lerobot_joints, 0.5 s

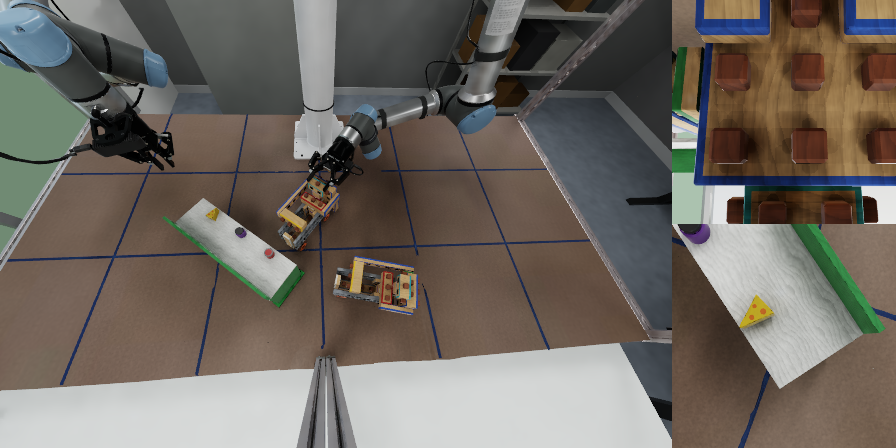R joints 63 -82 132 -116 128 15, 416 -454 312, 0 0 -100, 35 -94 0, 26. L joints -14 -122 -91 -165 -52 -204, 449 -13 240, 76 -59 -26, 61 79 0, 63. Camera 857 1 809, -41 7 -91, 6 100 5
{"right_j1.pos": 63.2, "right_j2.pos": -82.3, "right_j3.pos": 132.3, "right_j4.pos": -115.9, "right_j5.pos": 128.1, "right_j6.pos": 14.7, "right_grip.pos": 30, "left_j1.pos": -14.0, "left_j2.pos": -122.1, "left_j3.pos": -91.3, "left_j4.pos": -164.8, "left_j5.pos": -52.1, "left_j6.pos": -204.0, "left_grip.pos": 71}

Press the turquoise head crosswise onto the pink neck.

{"right_j1.pos": 63.2, "right_j2.pos": -82.3, "right_j3.pos": 132.3, "right_j4.pos": -115.9, "right_j5.pos": 128.1, "right_j6.pos": 14.7, "right_grip.pos": 30, "left_j1.pos": -13.9, "left_j2.pos": -122.0, "left_j3.pos": -91.1, "left_j4.pos": -164.9, "left_j5.pos": -52.0, "left_j6.pos": -203.8, "left_grip.pos": 83}
